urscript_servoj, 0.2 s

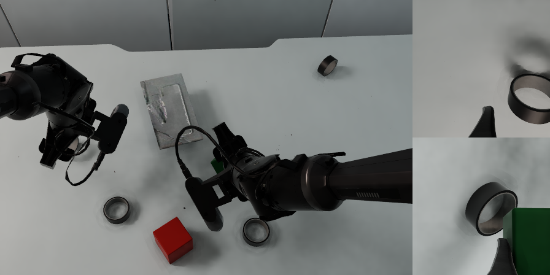R joints 43 111 -54 -79 27 -3, 355 -68 73, 62 6 -79, 69 45 57, 51. L joints -18 122 -81 27 45 72, 441 232 71, 28 25 -93, -91 36 -18, 71. Camera 8 7 667, 57 -4 -82, -7 -100 0
servoj([0.7586, 1.9415, -0.9482, -1.3779, 0.4629, -0.0457]) # right
rq_move(125) # right
servoj([-0.3166, 2.1280, -1.4178, 0.4679, 0.7915, 1.2643]) # left
rq_move(73) # left

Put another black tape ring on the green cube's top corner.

servoj([0.7609, 1.9924, -0.9429, -1.4797, 0.4694, -0.0163]) # right
rq_move(157) # right
servoj([-0.2880, 2.2075, -1.4086, 0.5087, 0.7029, 1.2621]) # left
rq_move(70) # left
